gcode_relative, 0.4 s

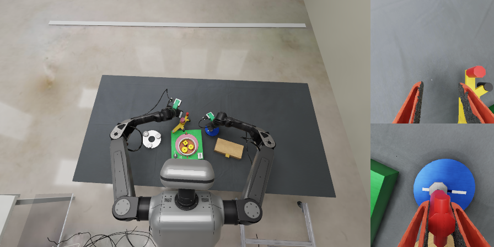R 503 -171 84, 16 8 -98, 49 -87 1, 22. L 594 79 155, 53 -23 -82, -40 -92 -1, 40. Camera 78 5 1225, 37 1 -93, 3 -100 0

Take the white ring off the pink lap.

T1 G91 G1 X1.2 Y0.0 Z0.6 A0.2 B-0.4 C-0.2 S40.3
T2 G91 G1 X0.0 Y0.0 Z0.0 A0.0 B0.0 C0.0 S40.4
